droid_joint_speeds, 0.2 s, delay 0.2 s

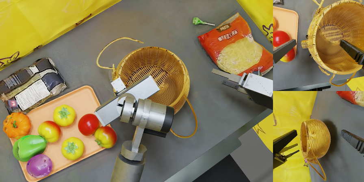R joints 73 -103 -73 -115 44 52 20, 382 -227 146, 82 35 -45, -34 -35 -88, 92. L joints -123 -118 132 -79 2 103 -48, 496 34 169, 29 -17 -94, -4 -99 16, 92. Camera 287 146 1116, 21 -14 -97, -57 -82 0

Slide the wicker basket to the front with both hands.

[0.76, -0.06, -0.43, 0.16, -1.05, 0.74, 0.04, 0.00, 0.00, 0.00, 0.00, 0.00, 0.00, 0.00, 0.00, 0.00]
